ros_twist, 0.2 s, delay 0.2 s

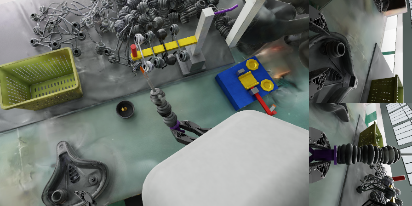R 254 -52 153, 66 67 -35, 61 -74 -27, 23. L 122 382 109, 65 61 -45, 63 -77 -11, 69. Camera 152 58 894, 27 -9 -96, -30 -95 0

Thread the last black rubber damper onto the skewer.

right_twist: {linear: {x: 0.000, y: 0.000, z: 0.000}, angular: {x: 0.00, y: 0.00, z: 0.00}}
right_gripper: {position: 0.000}
left_twist: {linear: {x: 0.000, y: 0.004, z: -0.004}, angular: {x: -0.04, y: 0.03, z: 0.02}}
left_gripper: {position: 0.070}
